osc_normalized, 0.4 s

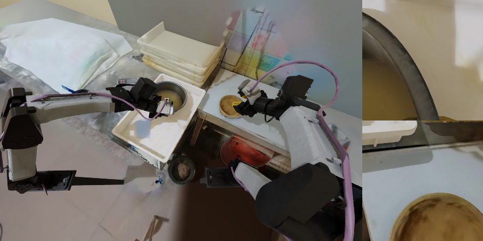R 297 -438 179, 70 38 -61, 65 -69 32, 44. L 305 -122 74, 16 -66 -73, -93 15 -34, 8. Camera -24 -175 609, 46 -2 -89, -2 -100 1

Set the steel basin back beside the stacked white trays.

[0.000, 0.000, 0.000, 0.000, 0.000, 0.000, 0.07, -0.033, 0.000, -0.192, -0.003, 0.036, 0.005, 1.00]
